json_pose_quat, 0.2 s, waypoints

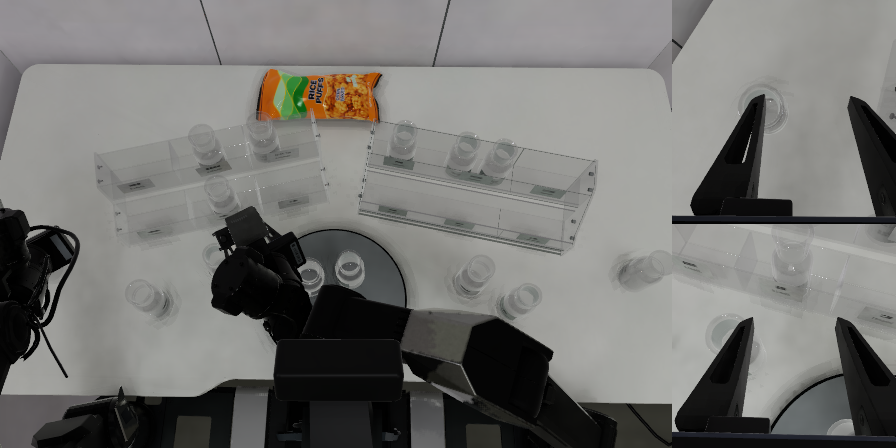R 257 137 127, 73 45 -52, 52 -85 -2, 53. L 243 432 128, 63 35 -69, 51 -86 2, 53. Camera 0 -1 865, 36 2 -93, 3 -100 -1
{"right": {"position": [0.257, 0.137, 0.127], "rotation": [0.141, -0.840, -0.230, -0.470], "gripper": 0.053}, "left": {"position": [0.243, 0.432, 0.128], "rotation": [0.093, -0.886, -0.249, -0.380], "gripper": 0.053}}

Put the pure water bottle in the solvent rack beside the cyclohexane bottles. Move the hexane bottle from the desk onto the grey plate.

{"right": {"position": [0.238, 0.181, 0.116], "rotation": [0.142, -0.837, -0.227, -0.478]}, "left": {"position": [0.228, 0.458, 0.120], "rotation": [0.112, -0.875, -0.290, -0.371]}}
